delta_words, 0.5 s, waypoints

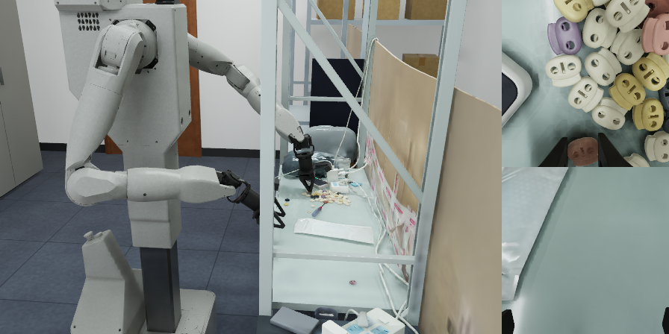R 101 688 1383, 82 56 -8, -10 -1 -100, 89. L 248 765 1830, 18 98 -2, -20 1 -98, 19. Base. Camera 782, 0 34 94, 100 0 0

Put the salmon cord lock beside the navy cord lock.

R right 0 L left 44 up 25 near 29 tipnear 1 cw 3 tipleft 1 close 8
